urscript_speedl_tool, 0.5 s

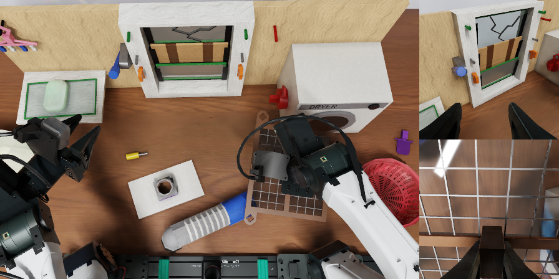R 186 784 199, 3 97 23, 14 -23 96, 16. L -229 613 242, 49 21 84, 86 0 -50, 41. Camera 914, 0 94 33, 100 0 0

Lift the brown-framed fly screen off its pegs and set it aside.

speedl(in_tool([-0.080, -0.029, 0.133, 0.22, 0.00, -0.07]), a=5) # right
rq_move(255) # right
speedl(in_tool([0.000, 0.000, 0.000, 0.00, 0.00, 0.00]), a=5) # left
rq_move(138) # left
